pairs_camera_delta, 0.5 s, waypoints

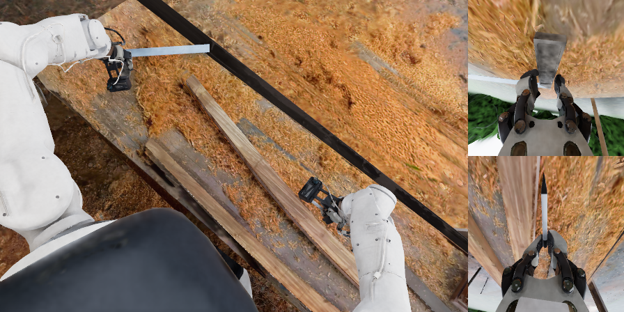R 278 165 997, -19 16 97, 63 -74 25, 9. L -378 -321 1131, 13 4 99, -98 13 12, 29. Camera 1071, 0 -26 -97

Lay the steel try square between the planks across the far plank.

R: position x=+2 y=-2 z=-6 rotation rx=+0.1 ry=+0.4 rz=+0.2 grip=-9 | L: position x=+3 y=-3 z=-4 rotation rx=+0.3 ry=+0.9 rz=-0.4 grip=-29
